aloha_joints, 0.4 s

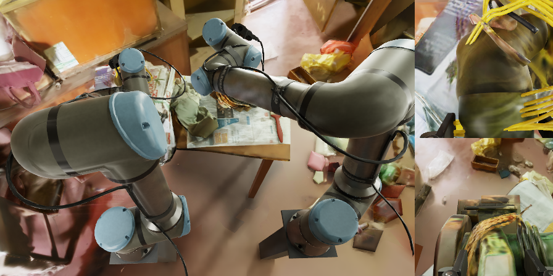R joints -48 -109 -95 -63 56 85, 640 -110 195, 41 -41 -82, -71 -71 0, 64. L joints -78 -98 -123 -23 102 -21, 565 345 142, 40 28 -87, 58 -81 0, 88. Camera -124 36 931, 49 0 -87, -3 -100 -2
[-1.364, -1.712, -2.152, -0.395, 1.773, -0.368, 1.00, -0.839, -1.905, -1.664, -1.091, 0.984, 1.492, 0.73]

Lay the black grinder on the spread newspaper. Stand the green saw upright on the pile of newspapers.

[-1.361, -1.725, -2.150, -0.383, 1.771, -0.365, 1.00, -0.845, -1.911, -1.670, -1.076, 0.986, 1.484, 0.73]
